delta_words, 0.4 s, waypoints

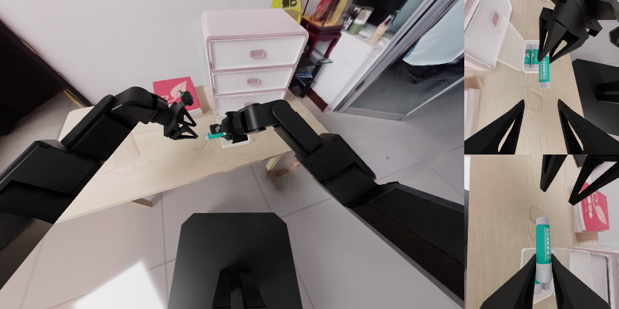R -30 390 321, -59 74 31, -24 -53 81, 24. L -133 359 307, 62 77 14, 24 -2 -97, 54. Base. Camera 483, 1 87 50, 100 -1 0

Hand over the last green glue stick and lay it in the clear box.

R right 23 up 11 away 12 tipnear 14 cw 2 tipright 5 close 11 L left 11 up 6 near 1 tipaway 1 tipright 1 open 1 B500500500
